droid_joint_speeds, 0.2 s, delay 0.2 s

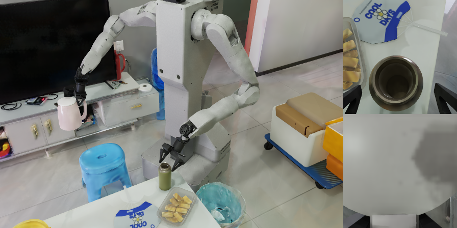R joints 35 -68 -4 100 -107 -33 -40, 373 -579 208, 25 -14 -96, -47 -88 0, 32. L joints -23 24 -16 -106 26 31 -15, 429 207 147, 71 -10 -70, -14 -99 0, 89. Torso joints -366. Base. Camera 1335 933 1270, -65 -50 -56, -61 79 0

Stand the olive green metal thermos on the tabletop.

[0.00, 0.00, 0.00, 0.00, 0.00, 0.00, 0.00, 1.00, -0.27, 0.07, 0.10, -0.34, 0.04, 0.08, -0.06, 0.00, 0.000, 0.000, 0.000, 0.00]
